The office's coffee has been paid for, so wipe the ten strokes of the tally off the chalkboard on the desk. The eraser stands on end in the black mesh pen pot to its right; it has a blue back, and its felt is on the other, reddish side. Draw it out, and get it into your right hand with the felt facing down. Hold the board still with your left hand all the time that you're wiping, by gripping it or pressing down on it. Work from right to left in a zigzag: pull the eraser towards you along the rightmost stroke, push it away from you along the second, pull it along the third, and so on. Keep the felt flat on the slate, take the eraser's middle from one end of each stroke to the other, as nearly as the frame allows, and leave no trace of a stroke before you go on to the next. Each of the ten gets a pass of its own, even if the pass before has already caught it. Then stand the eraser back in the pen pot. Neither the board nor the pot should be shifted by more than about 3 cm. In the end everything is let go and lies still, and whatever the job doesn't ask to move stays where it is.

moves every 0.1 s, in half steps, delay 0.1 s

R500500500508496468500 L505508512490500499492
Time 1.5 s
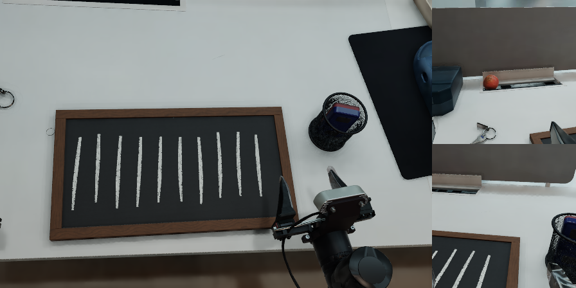C566 R565681314478513597598501522088 L429666309509491599600504491088

R500500500514492435500 L513514525478498499492
R500500500520488405500 L516512529474498496487
R502500500522486391500 L512506529476496497491
R502500500525486383500 L512510531476496497487
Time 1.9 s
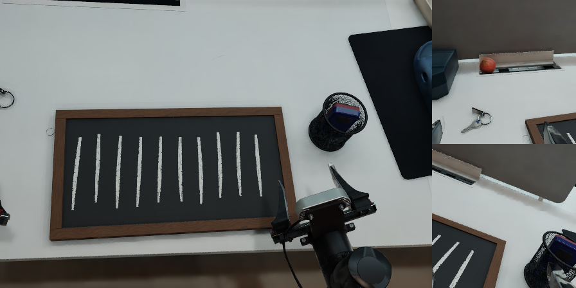C566 R565682314477513597588461526088 L431670313509506599600502491075

R502500500527486383500 L514512531474498496491
R502498500527486383500 L514514531474498496487
R504500500527486381500 L514516529474498496491
R504500502524486391500 L516518529472498496487
